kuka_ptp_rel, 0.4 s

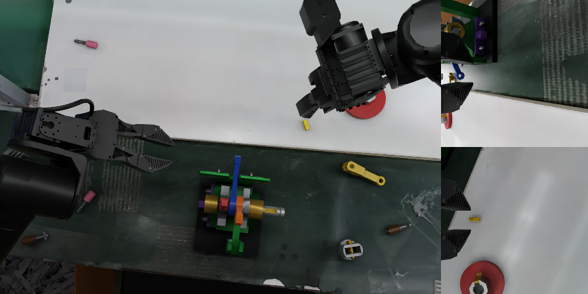R joints -94 -40 98 -86 -156 62 -61, 444 -151 101, 0 3 -100, 39 -92 -3, 28. L joints -1 41 -8 -136 171 -43 85, 336 128 81, -1 -72 -69, 100 -3 1, 28. Camera 203 9 893, 18 2 -98, 9 -100 0

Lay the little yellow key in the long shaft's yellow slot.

R: PTP_REL {A1 1.06, A2 0.29, A3 0.66, A4 -0.50, A5 -0.08, A6 -1.87, A7 -0.72}
R: GRIP(28.2)
L: GRIP(29.1)
